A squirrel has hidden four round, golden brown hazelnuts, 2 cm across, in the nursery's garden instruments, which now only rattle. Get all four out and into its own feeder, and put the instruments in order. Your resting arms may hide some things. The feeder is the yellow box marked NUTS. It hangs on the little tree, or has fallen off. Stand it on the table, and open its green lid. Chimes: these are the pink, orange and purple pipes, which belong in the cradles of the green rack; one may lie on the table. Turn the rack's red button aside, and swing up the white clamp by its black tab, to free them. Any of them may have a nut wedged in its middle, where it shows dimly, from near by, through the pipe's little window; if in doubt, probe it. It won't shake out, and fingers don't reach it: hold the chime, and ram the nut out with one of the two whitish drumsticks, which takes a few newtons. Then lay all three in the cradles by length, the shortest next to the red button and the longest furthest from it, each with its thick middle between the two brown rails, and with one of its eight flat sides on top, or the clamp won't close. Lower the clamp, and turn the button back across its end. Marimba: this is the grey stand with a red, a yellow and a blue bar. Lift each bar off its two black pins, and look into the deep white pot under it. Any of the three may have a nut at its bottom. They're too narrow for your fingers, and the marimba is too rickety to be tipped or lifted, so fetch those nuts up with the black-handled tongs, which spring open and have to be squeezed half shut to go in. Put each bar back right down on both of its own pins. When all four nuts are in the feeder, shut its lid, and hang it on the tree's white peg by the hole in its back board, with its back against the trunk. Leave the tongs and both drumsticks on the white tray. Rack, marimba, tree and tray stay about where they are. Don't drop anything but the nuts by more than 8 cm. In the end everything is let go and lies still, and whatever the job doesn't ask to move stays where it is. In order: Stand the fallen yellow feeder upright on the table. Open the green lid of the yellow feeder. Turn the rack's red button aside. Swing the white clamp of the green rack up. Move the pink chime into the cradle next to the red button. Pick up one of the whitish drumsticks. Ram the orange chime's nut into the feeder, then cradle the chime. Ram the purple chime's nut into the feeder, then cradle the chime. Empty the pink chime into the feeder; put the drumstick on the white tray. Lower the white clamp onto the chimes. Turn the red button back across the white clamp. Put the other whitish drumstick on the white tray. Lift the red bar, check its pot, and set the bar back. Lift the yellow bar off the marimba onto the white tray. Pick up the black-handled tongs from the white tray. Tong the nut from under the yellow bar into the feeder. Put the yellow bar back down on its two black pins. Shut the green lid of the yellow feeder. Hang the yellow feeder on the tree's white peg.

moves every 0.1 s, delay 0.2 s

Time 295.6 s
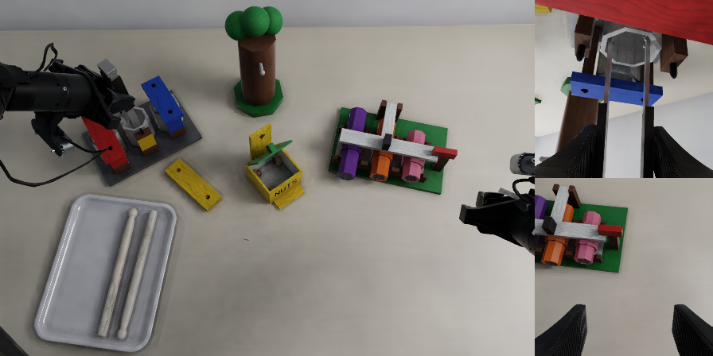C566 R582662314505578563599502489057 L436678370552572546431504572036

L501514500
L501514500
L501514500
L501514500
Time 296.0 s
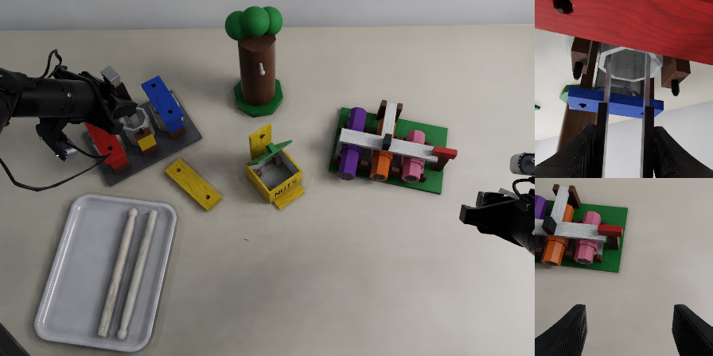C566 R582662314505578563599502489057 L436683369552572546431504572037

L501513501
L501508501
L501504501
hold
